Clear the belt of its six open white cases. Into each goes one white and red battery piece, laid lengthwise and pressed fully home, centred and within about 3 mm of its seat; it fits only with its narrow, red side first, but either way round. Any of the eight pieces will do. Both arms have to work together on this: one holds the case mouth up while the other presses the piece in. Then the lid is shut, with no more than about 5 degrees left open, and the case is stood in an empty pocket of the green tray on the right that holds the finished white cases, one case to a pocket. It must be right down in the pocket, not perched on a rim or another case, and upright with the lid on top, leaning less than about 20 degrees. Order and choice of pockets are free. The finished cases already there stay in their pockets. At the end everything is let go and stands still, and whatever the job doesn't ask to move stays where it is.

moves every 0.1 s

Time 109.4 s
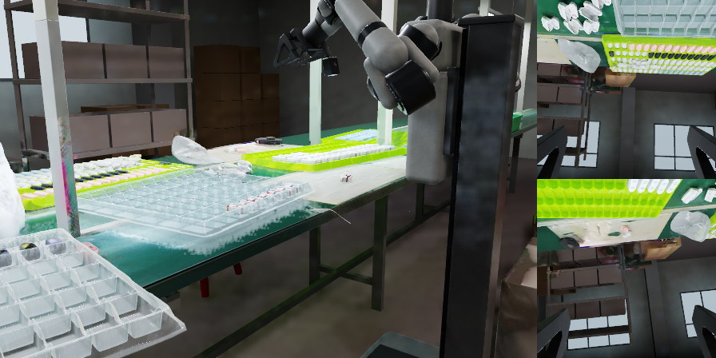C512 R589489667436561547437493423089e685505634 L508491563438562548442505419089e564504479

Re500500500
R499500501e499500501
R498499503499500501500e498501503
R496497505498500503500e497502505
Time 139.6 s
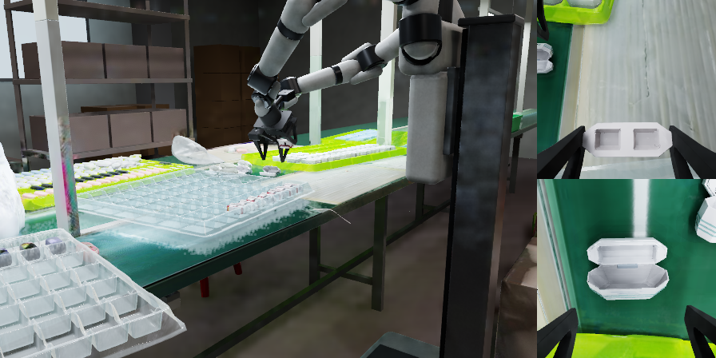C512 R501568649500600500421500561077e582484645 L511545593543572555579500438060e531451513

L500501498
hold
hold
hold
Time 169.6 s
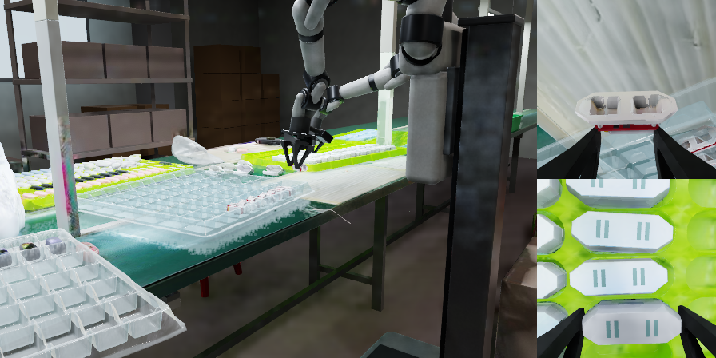C512 R534571707474594478433499575069e613490665 L515563589483598493543501410039e527448535

R501502499500500500506 L508522515500509499490
R502502498 L507528507500504498490
R503496498 L505526503
R503489498 L504521503
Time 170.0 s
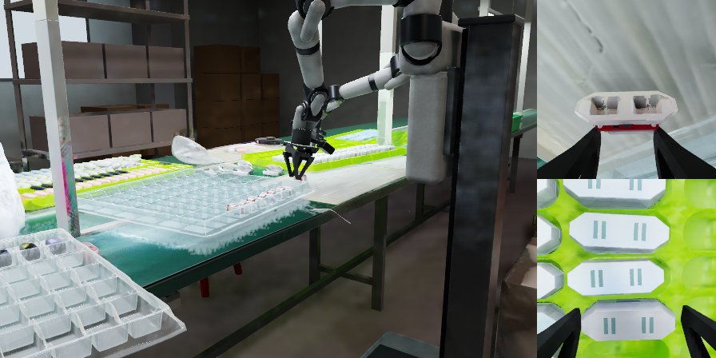C512 R534571706474594478433499574072e614489665 L516572591484599494538500408039e524454540

R501484498 L504511503e495513500
R500480504 L503505503e496509497
R499483505 L502500503500500499538
R499490504 L502500501500500500538
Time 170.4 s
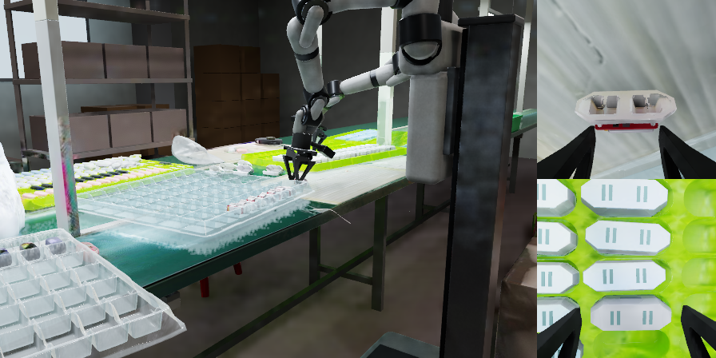C512 R534567706475594477433500574072e616487666 L516574592484598494537500407047e523457540

R500496502 L502500501500500500529
R500497502 L503500501500499499510
R500497502 L502500501
R499496502
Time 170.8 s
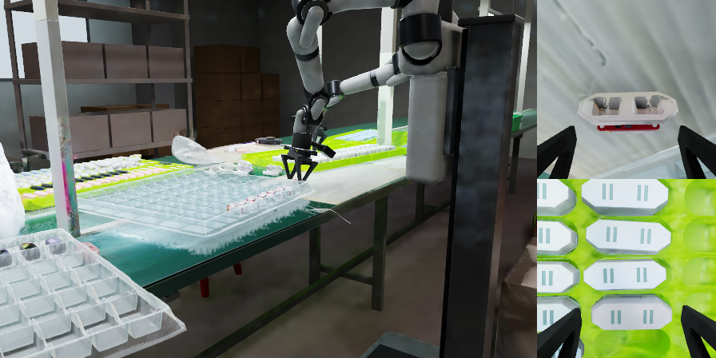C512 R534567706475594477433500574072e616487666 L517574592484598494537501407075e523457540

R499497502
R499497502
R500499502500500500470 L506494502
R502500502500500500470 L510488504
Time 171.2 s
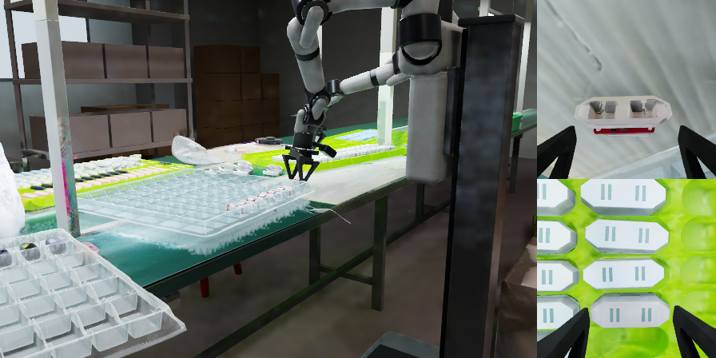C512 R534566706475594477433500574051e616487666 L519574592485599493537499407075e523457540

R501505501500500500482 L512485506
R501509502 L507482508
R500513501 L504489505
R499516498 L500495502
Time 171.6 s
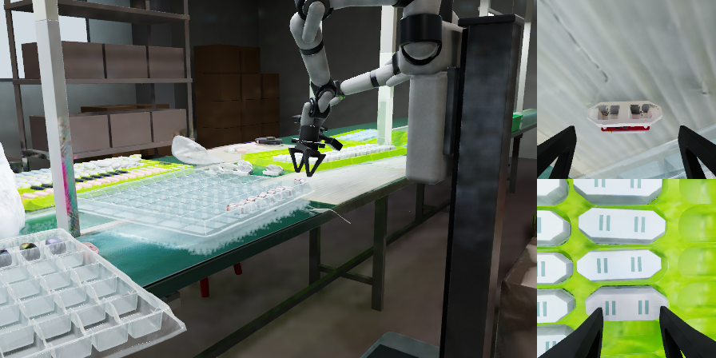C512 R535568707475594478434500575041e615487666 L523569594485599494537500407075e524454540

R498513496 L498498500
R499508497 L498498500
R499494497 L498498500
R499480497 L498498500
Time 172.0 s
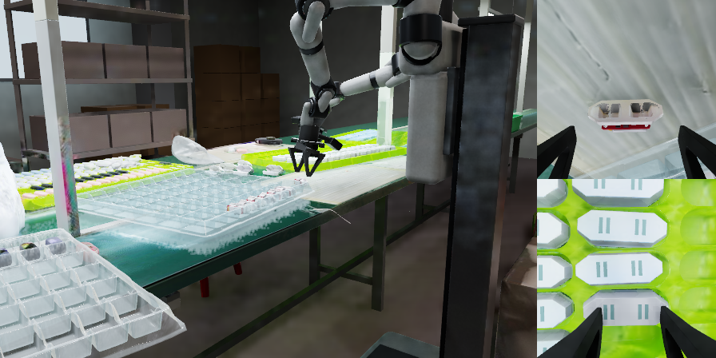C512 R535568706475594477433500575041e615487666 L522569594485599494537500407075e524454540

R490479480502498498539 L498499500
R481481469505497496539
R469491452507495495526
R463496444507494494506
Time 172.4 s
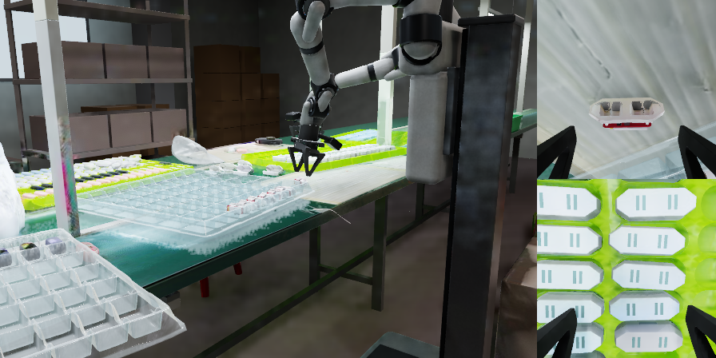C512 R529563693483597483431501573079e614482665 L522569594485599494537500407075e524454540

R460498439508492494500
R459496440509492494500
R459496441508493495500
R459496439508493495500
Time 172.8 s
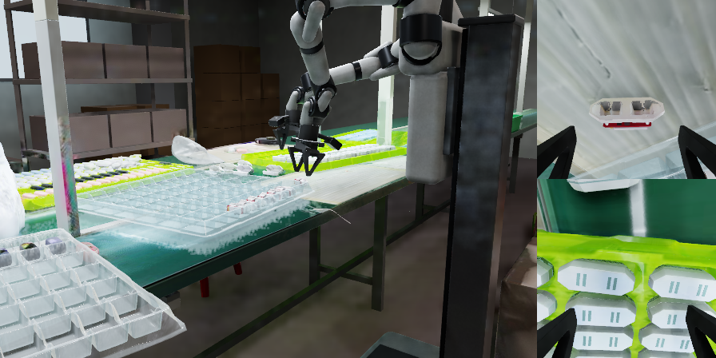C512 R517563673492599491426500568079e602482661 L522569594485599494537500407075e524454540

R464501444507493495500 Le498503496
R468505451506494495500 Le498503496
R479514468504496496500
R487520479503498498500 L502502499
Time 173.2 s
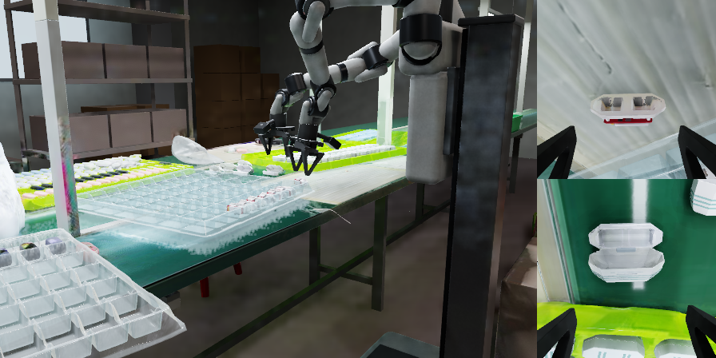C512 R504565654499600500421499561079e587483650 L521568594484599494538500407075e524454539

R494515489 L502501500
R500510496
R499502501
R499501502
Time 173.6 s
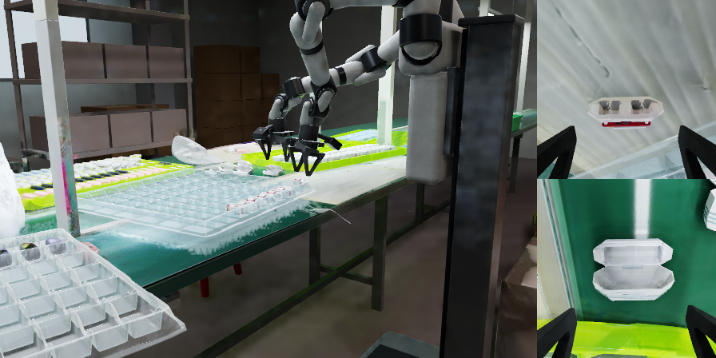C512 R504568652500600500421500561079e586485648 L522568594485599494538500407075e524454539

R499501502
hold
hold
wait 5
R500510499 L500504500496500510500
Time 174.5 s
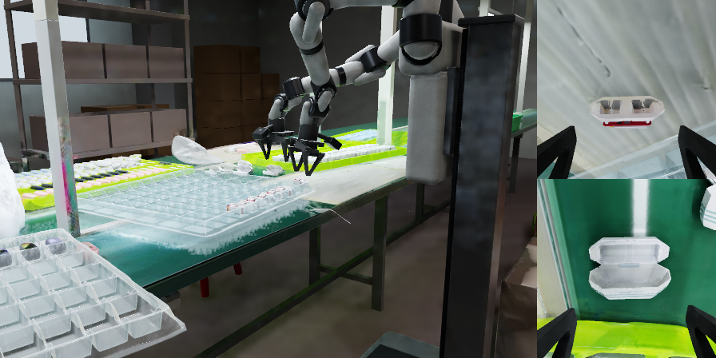C512 R504568653500600501421499561079e586485648 L522568594484599494538500407075e524454539

R499518499 L500507500493499519500
R500520497 L509511504491501521500
R499515496 L511512504490501520500
R498510497 L508512504492501516500
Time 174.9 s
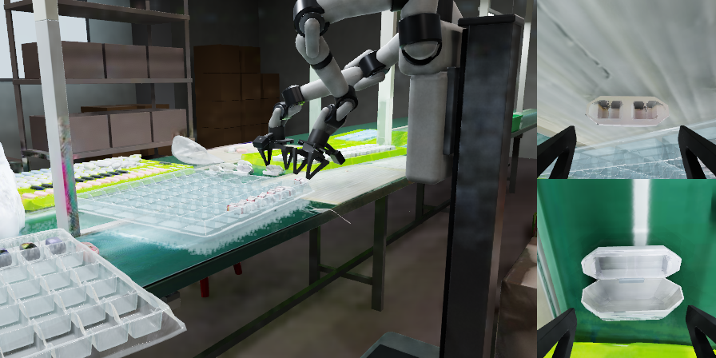C512 R504575653500600501421499562079e584489646 L521571594455587481541501409075e524463557

R498509499 L505512502494501513500
R499506499 L503512499496501506500
R499502498 L501513498
R499499498 L500507499
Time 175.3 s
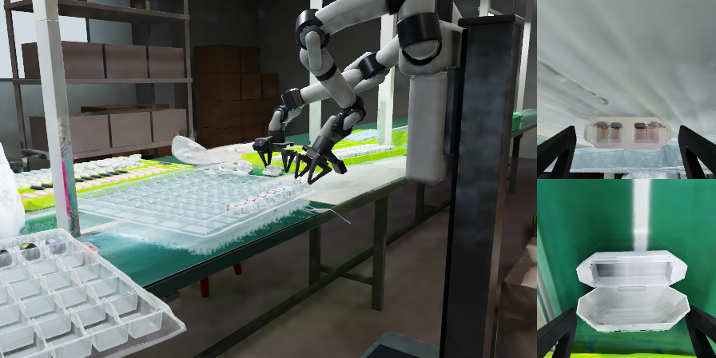C512 R504577653500600501422500562079e584491646 L522575594448582477542500409075e526469565

R498499498 L500504499
L500502500500501501460
R499499498 L500502500500501500460
L501502500500501500460
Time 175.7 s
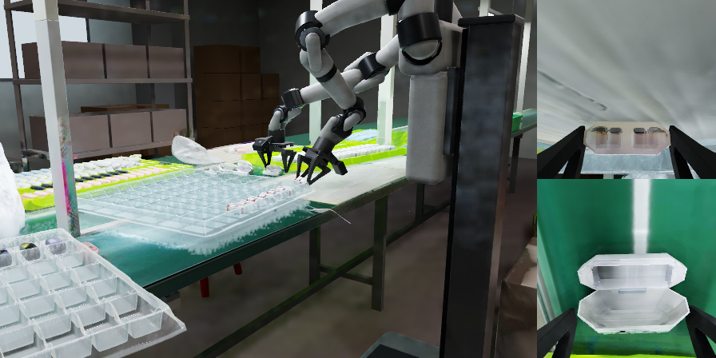C512 R504577652500600501421500562079e584491646 L522575594448582476542500409060e526470565

L500501499500501500460
L499501499500501500460
L499501499500501500460
L500491499
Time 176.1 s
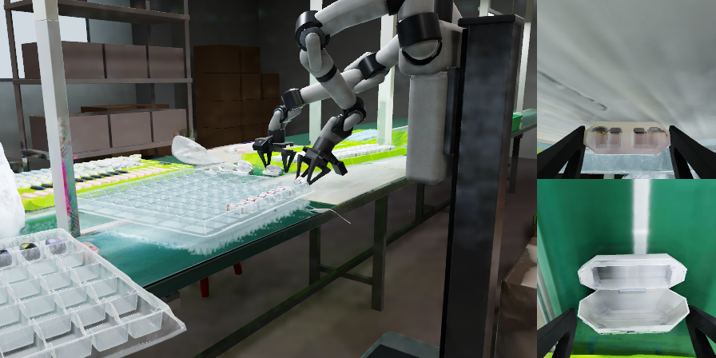C512 R504577652500600501421499562079e584491646 L522575594448582477541500409060e526469564

L500482499
L499472501501500499490
L495466499502498497490
L493471500508495491490
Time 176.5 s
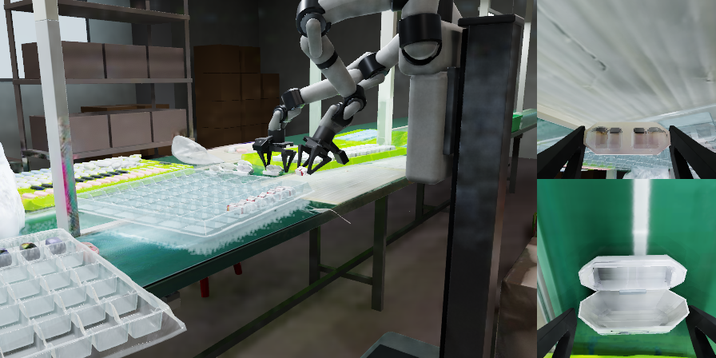C512 R504577652500600501421499561079e584491646 L523566594452585479540501409060e526460559

L491478500512493486490
L488485496514491483490
L488485496515491482490
L488485498515491482490
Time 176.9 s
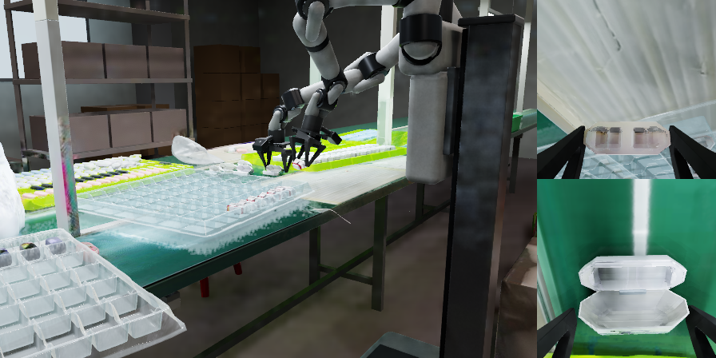C512 R504577652500600501421499561079e584491646 L521561593476597493550506414060e525453538

L488485497515491482490
L488485498515491481490
L488485497515491481490
L488487495515491481490
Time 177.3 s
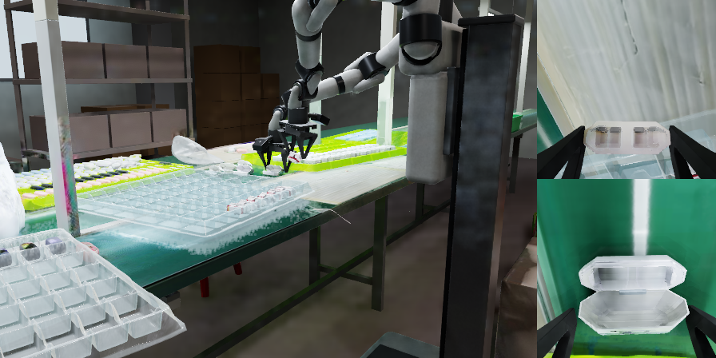C512 R504577652500600501421499561079e584491646 L518555594499599511559509419060e527450521

L490488494514491481490
L490488495514491481490
L490488496514492481490
L490488495514492480490
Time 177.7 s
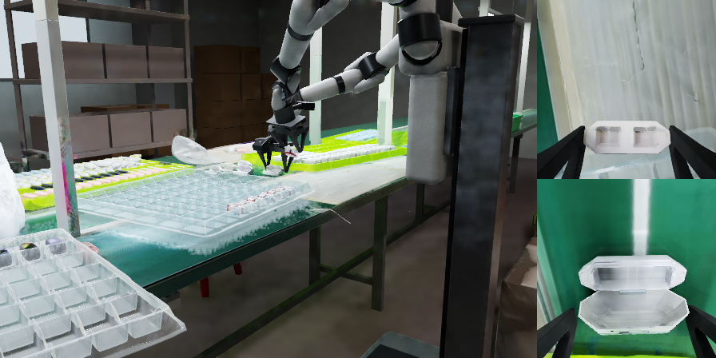C512 R504577652500600501421499561079e584491646 L515550593526590535570507429060e531452510

L490488495514492480490
L490488496514492481490
L491488496514492481490
L494493497508495488490
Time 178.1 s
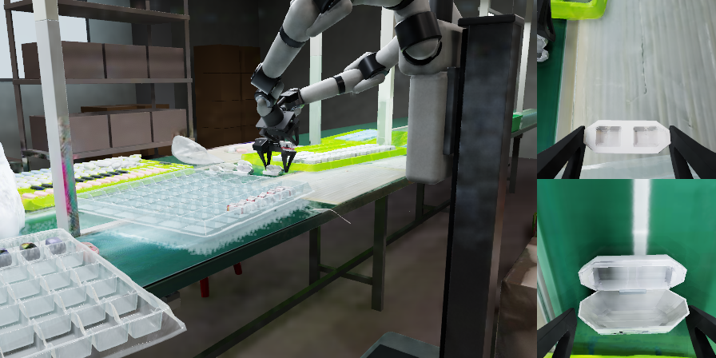C512 R504577652500600501421499561079e584491646 L512546592542573553578501438060e531456506

L497498498502498496490
L499497501
L500496502
L500496502
L499496502
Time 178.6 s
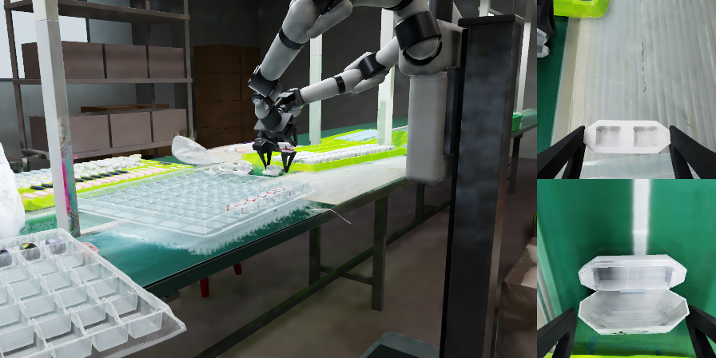C512 R504577652500600501421499561079e584491646 L511546591543572554579499438060e531457505

L499496502
L499498501
hold
hold
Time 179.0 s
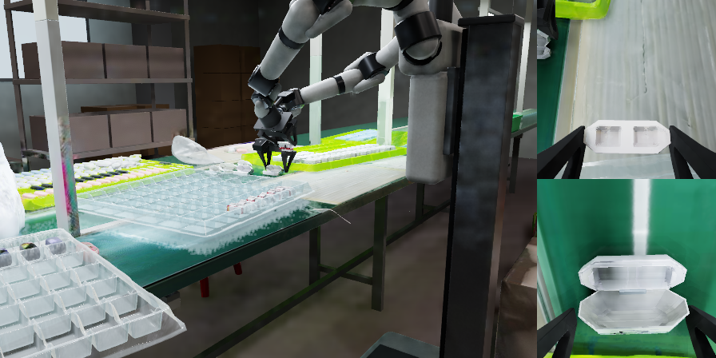C512 R504577652500600501421499561079e584491646 L511546591543572554579500438060e531456505

R500500501500501500460
R500500501500501500460
R499500501500501500460
R500500500500500499460
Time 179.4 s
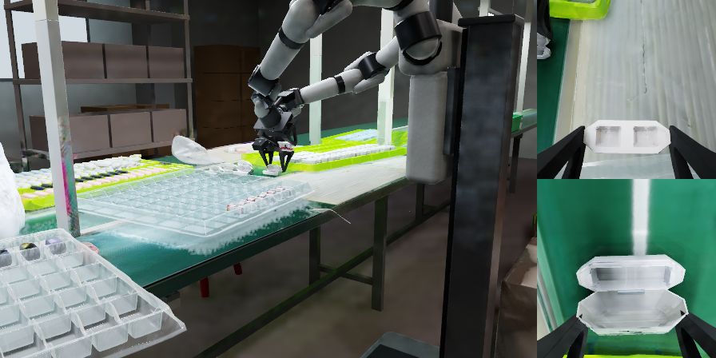C512 R504577652500600501421499562061e584491646 L511545591543572554579500438060e531456505

R500500499499500499460
R500500499499500500460
R499491498
R500482500
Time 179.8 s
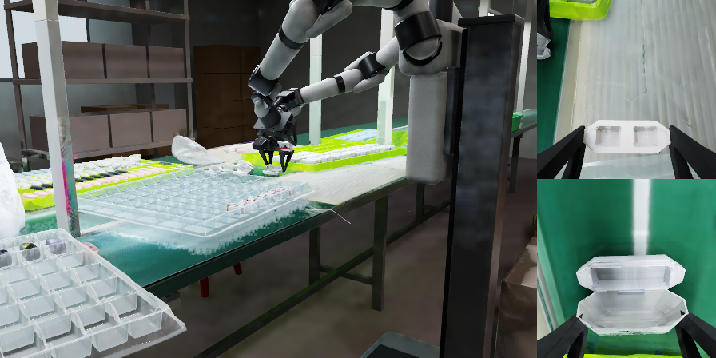C512 R504576652500600500421500561061e584490646 L511545592543572554579500438060e531456505

R501472499499500501490
R502467503499501501490
R506476499492501506490
R509486494486501511490
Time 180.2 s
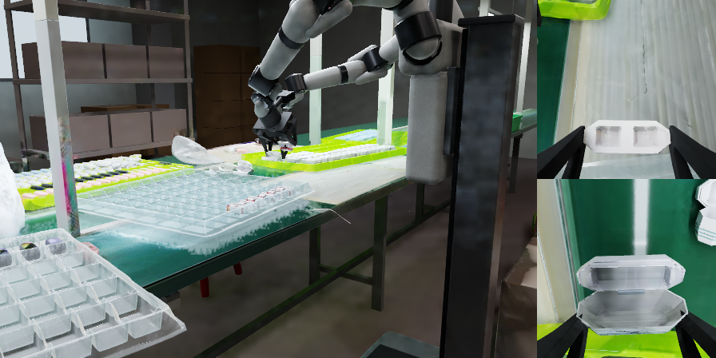C512 R503564649492599492421499561061e590486652 L511545592543572555579500438060e531456505

R514496494483501513490
R517503493482501513490
R516502491481501514490
R515500490481501514490
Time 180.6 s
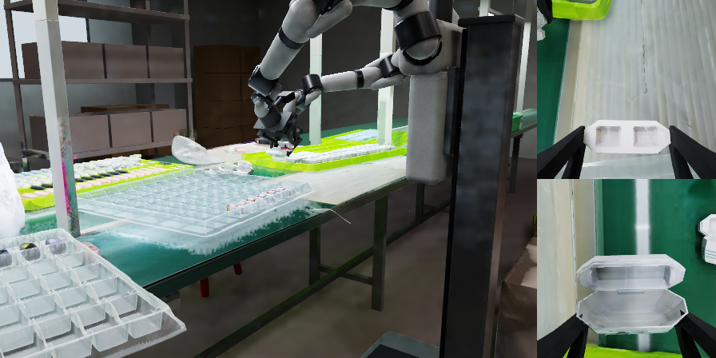C512 R507562644473590467421499561061e606492661 L511545592543572555579500438060e530457506

R515501490481501514490 L501490524
R515502490480500514490 L502481547501499500490
R515502489480500513490 L505474564
R515501489481501513490 L507474566
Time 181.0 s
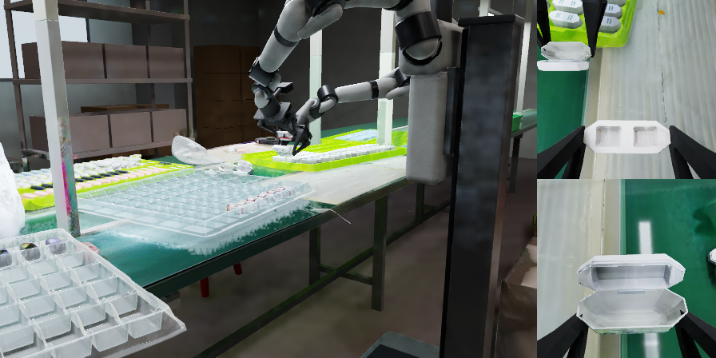C512 R511560639456570444421499561061e619500664 L511538608543571556579500439060e527457512

R515500486481501514490 L511485556500500501490
R515500486481500514490 L516492551
R520503485487500508490 L518505535
R523503483493500503490 L516511525
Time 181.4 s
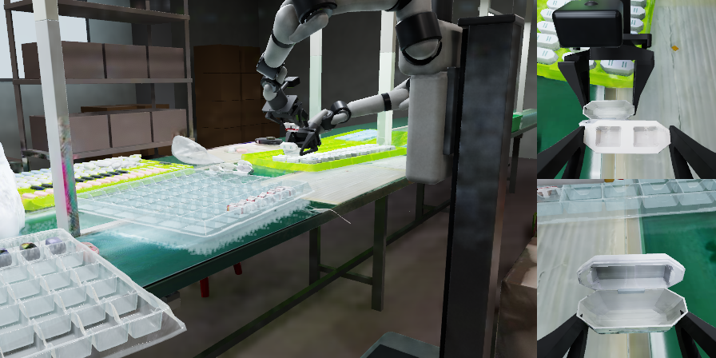C512 R517560633447549431421500561061e629507663 L517535626543571556579501438060e522459522

R515500489 L508519512
R506500497 L502525504
R502502500 L500519499
L502509500
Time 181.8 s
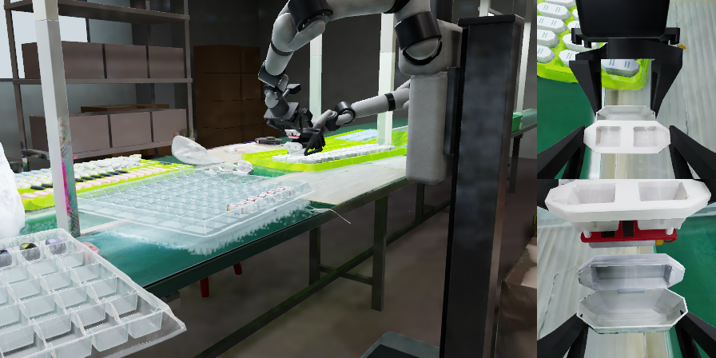C512 R520559631447548430421500561061e632506663 L518541628542571556580500440060e521462525

L502504500
L501504500
L501503501
L501503500
L501503500
L500503499
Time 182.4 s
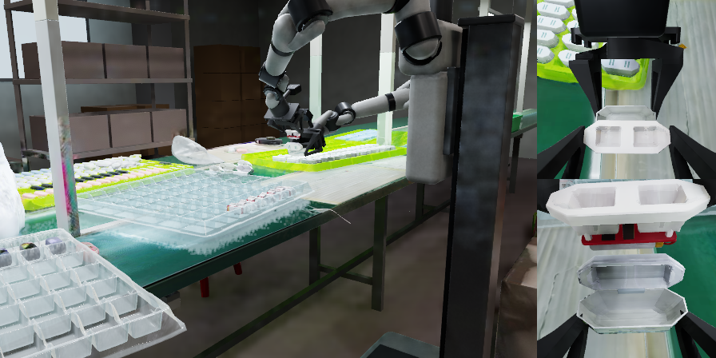C512 R520559631446548430421500561061e632507663 L518541628542571556580501439060e521463525

hold
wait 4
L506502506
L510504512499499499490
L512507512
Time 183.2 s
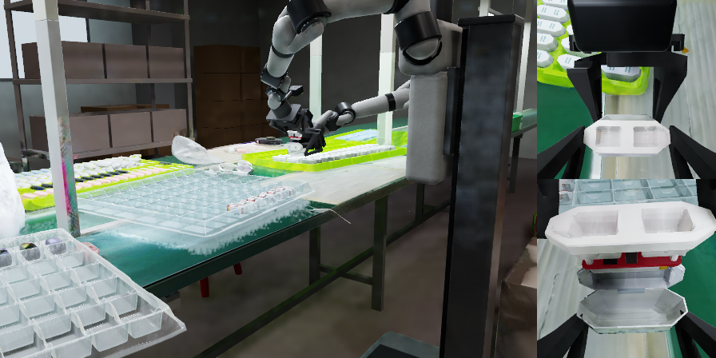C512 R520559631446548430421500561061e632507663 L520542631542571556580501439060e520464527

L509508509
L503510504
L500512500
L499512499
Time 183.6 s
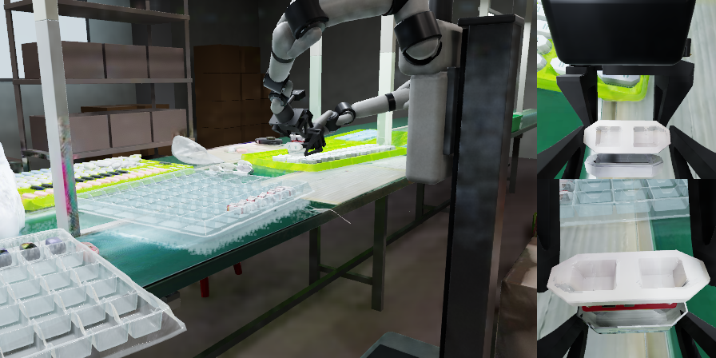C512 R520559631446548430421500561061e632507663 L522545633542571556580500440060e519466529

L499512499
L501507500
L501505500
L500505500
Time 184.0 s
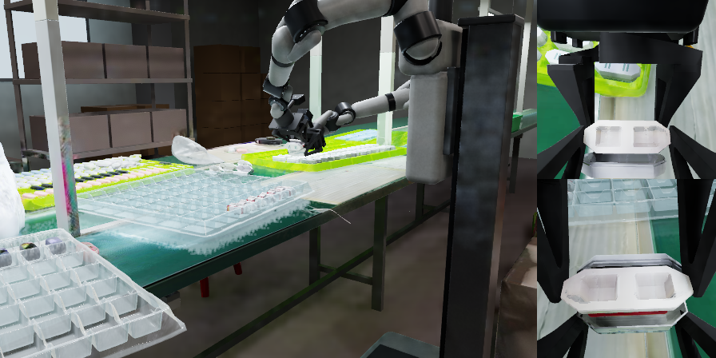C512 R520559631446548430421500561061e632507663 L521549632542572556580499440060e519468530

L500506501
L501506501
L501506500
L501505500
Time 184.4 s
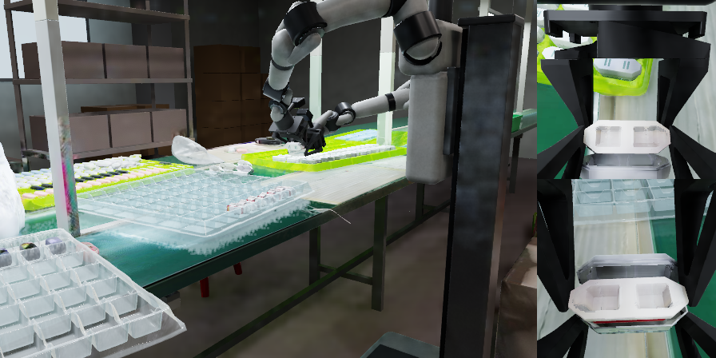C512 R520559631446548430421500561061e632507663 L522552632542572556580499440060e519469531

L500503500
hold
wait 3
R501499499
hold
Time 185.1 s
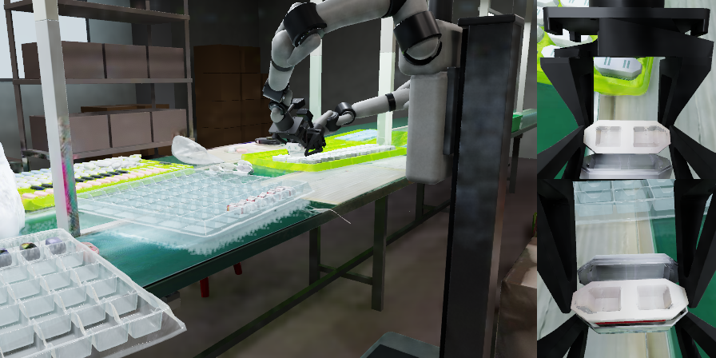C512 R520559631446548431421500561061e632507663 L522552632542571556580499440060e519470531

hold
L500500499499500500517
L500500499499500500517
L500500500500500500516
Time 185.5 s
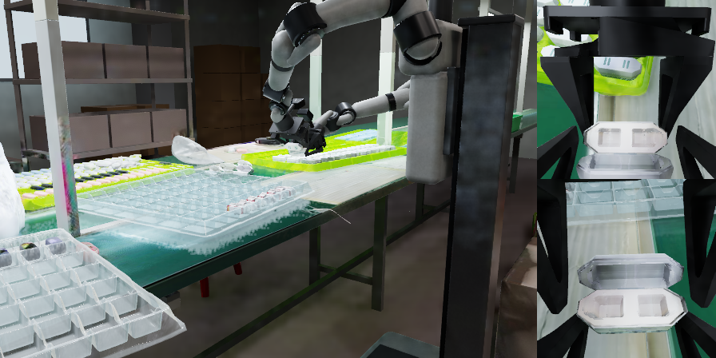C512 R520559631446548431421500561061e632506663 L522552632542571556580499440073e519470531

hold
hold
hold
hold
L500497500500500500515
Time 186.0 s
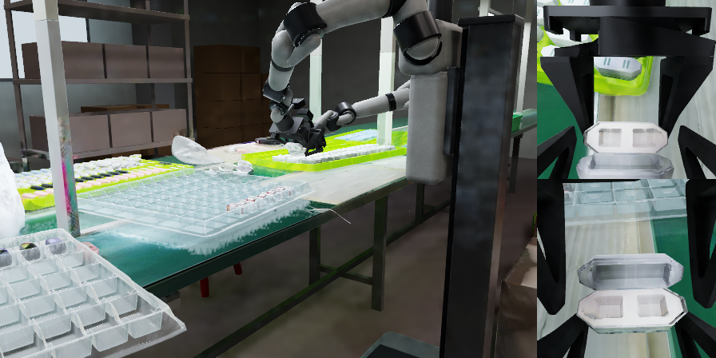C512 R520559631446548430421500561061e632506663 L522552632542571556580499440075e519470531

L501494500500500500515
L501492500500500500509
L501491500
L501490500
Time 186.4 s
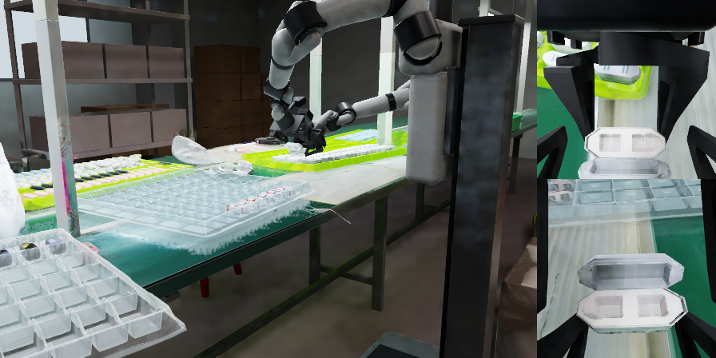C512 R520559631446548430421500561061e632506663 L522550633542571556580500440089e519469531

L500492499
L499495499
L500498499
L500498499
L500498499
L500498499
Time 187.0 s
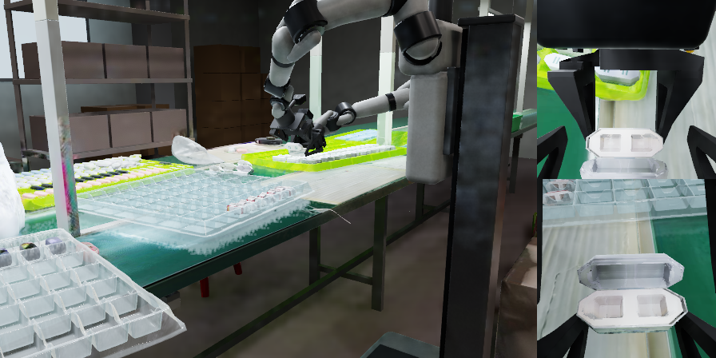C512 R520559631446548430421500561061e632506663 L522549633542571556580500440089e519468531

hold
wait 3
L504501494493503506500
L510503489486507513500
L514501489484510516500
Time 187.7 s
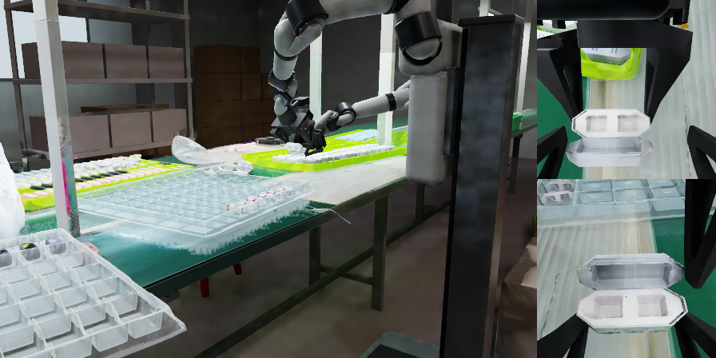C512 R520559631446548430421500561061e632506663 L523550629538580546579499439089e520464531

L516499492485511516500
L514502491486510516500
L513504490486509515500
L509507495491506509500
